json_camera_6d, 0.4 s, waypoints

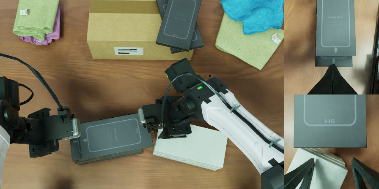R 47 85 819, -46 39 80, -19 -92 34, 59. L -189 103 750, 51 20 84, 17 93 -33, 0. Camera 904, 0 -35 -94
{"right": {"position": [0.047, 0.085, 0.819], "rotation": [-0.870, -0.006, -0.493, -0.187, -0.921, 0.341], "gripper": 0.059}, "left": {"position": [-0.189, 0.103, 0.750], "rotation": [0.843, -0.315, -0.437, 0.174, 0.927, -0.332], "gripper": 0.000}}

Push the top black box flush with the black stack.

{"right": {"position": [0.021, 0.079, 0.816], "rotation": [-0.870, -0.029, -0.493, -0.162, -0.926, 0.341], "gripper": 0.060}, "left": {"position": [-0.189, 0.103, 0.750], "rotation": [0.842, -0.315, -0.437, 0.174, 0.927, -0.332], "gripper": 0.000}}
